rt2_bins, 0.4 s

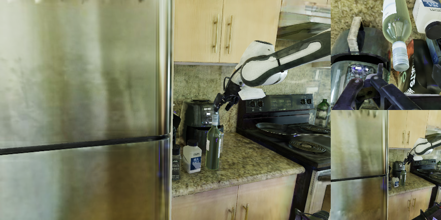R 489 92 339, 49 6 -87, -9 100 2, 73. Camera -160 664 513, 90 -37 -21, -38 -92 0

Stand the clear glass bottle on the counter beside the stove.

0 128 128 128 128 128 128 43
